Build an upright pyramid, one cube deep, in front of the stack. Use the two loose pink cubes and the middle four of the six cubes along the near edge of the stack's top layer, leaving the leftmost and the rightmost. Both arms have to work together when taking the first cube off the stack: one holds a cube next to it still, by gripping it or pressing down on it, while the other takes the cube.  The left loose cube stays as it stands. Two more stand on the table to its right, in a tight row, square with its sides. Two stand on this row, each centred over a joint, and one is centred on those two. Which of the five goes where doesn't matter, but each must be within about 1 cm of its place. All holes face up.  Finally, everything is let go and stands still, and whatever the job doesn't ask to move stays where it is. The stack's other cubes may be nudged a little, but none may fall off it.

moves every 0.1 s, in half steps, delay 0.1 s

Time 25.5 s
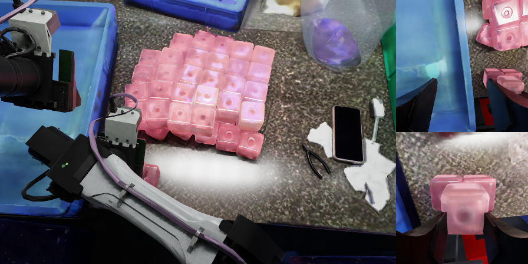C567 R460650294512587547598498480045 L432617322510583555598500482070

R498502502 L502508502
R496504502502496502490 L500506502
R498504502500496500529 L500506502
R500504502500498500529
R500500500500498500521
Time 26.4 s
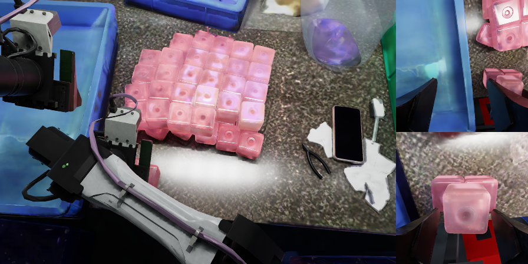C567 R460651294511587548598498480073 L432618322510584554598500482070

R504474500
R502448500
R514422499
R536412496
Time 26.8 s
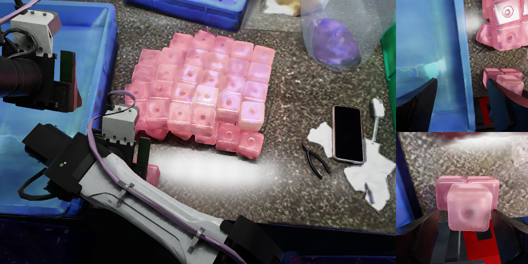C567 R457645295508586550598502481073 L432618322510584553598500482070

R547442489495498492500
R569452485495496492500
R590448490
R608440493
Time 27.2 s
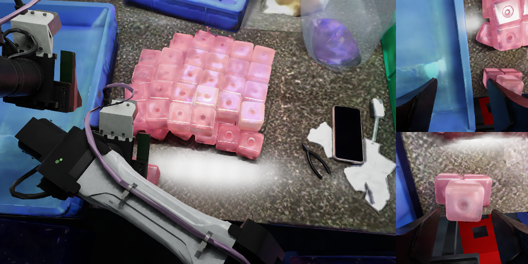C567 R465643293513587547598494483073 L432618322510584553598500482070

R574436503505498508500
R562440504507496512500 L524502502500502502500
R562452502505494512500 L548508501500502506500
R580458499503494508500 L568512502499500508500
